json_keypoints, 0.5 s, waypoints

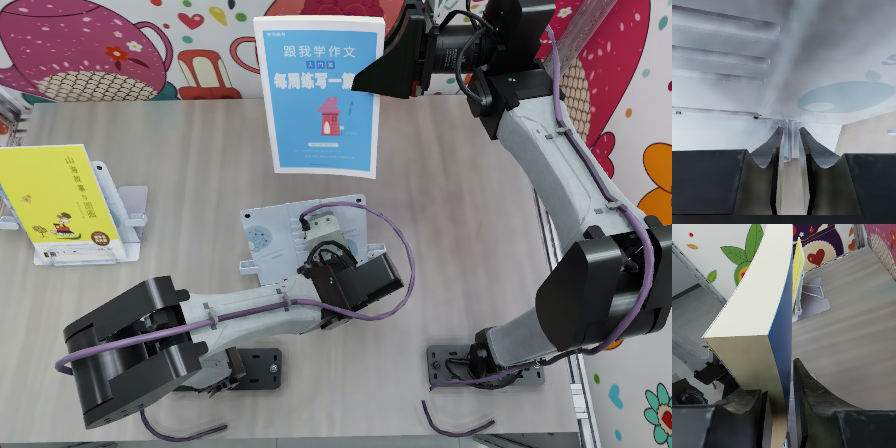R 351 -2 356, 3 100 0, 90 -2 -44, 14. L 163 16 24, 59 -1 -81, 26 -94 20, 12. Camera -23 28 810, 35 0 -94, -2 -100 -1
{"right": {"points": [347.4, -121.5, 356.3, 335.5, -1.1, 363.8, 366.0, -2.0, 348.9]}, "left": {"points": [92.6, 17.5, 120.7, 167.6, 1.1, 27.1, 159.2, 31.6, 20.6]}}

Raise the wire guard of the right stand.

{"right": {"points": [346.8, -121.5, 356.6, 341.7, -1.3, 360.8, 359.7, -1.8, 352.1]}, "left": {"points": [93.5, 18.9, 119.0, 166.6, 7.4, 23.8, 160.6, 29.5, 19.3]}}
